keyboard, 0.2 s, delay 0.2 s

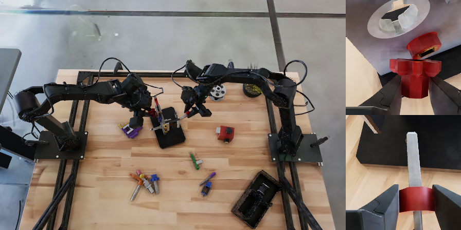R 64 961 436, -44 79 -43, -45 22 87, 26. L -101 947 434, 61 79 -4, -6 -1 -100, 20. Camera 1030, 0 91 41, 100 0 0

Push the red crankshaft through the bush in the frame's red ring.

R> d22 f2 s9 i1 q7 l2 x26 L> x20
